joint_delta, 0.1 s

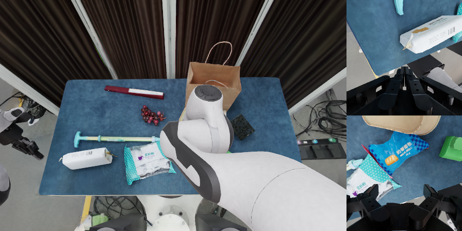R joints 5 -7 17 -148 16 133 -10, 367 -77 152, -17 11 -98, -42 -91 -2, 85. L joints 5 17 35 -120 -10 99 14, 332 505 150, -42 -38 -82, -11 -88 46, 1. Camera 182 -27 874, 40 1 -91, 0 -100 -1

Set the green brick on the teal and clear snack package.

R476465479437470548481499 L500500500500500500500499
